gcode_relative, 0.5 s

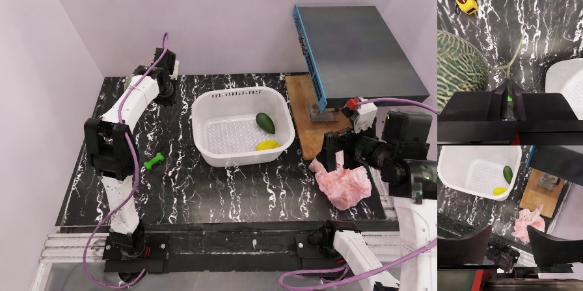R 199 -268 280, 71 29 -64, 36 -93 -2, 86. L 486 232 142, 53 11 -84, -7 -98 -17, 5. Camera -116 24 852, 50 2 -86, 0 -100 -2

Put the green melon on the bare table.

T2 G91 G1 X8.1 Y56.0 Z-84.4 A-0.9 B1.8 C8.9 S0.0
